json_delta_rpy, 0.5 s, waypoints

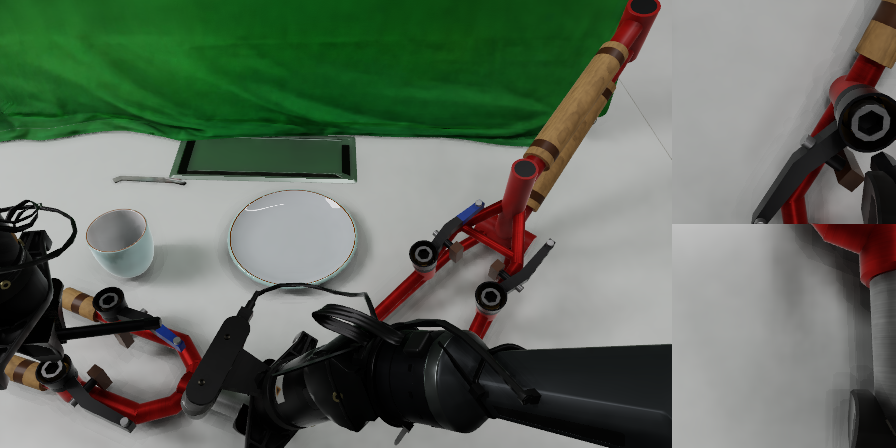R 227 111 13, 16 46 -87, 94 -34 0, 25. L 252 296 112, 0 0 -100, 99 14 0, 10. Camera 33 40 536, 67 -3 -75, 0 -100 3

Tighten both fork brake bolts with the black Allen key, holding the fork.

{"right": {"position": {"x": -0.1, "y": -1.8, "z": -6.0}, "rotation": {"roll": -0.5, "pitch": 1.1, "yaw": 0.3}, "grip": 0.17}, "left": {"position": {"x": 0.0, "y": 10.0, "z": -16.0}, "rotation": {"roll": 0.0, "pitch": 0.1, "yaw": 1.2}, "grip": 0.00}}
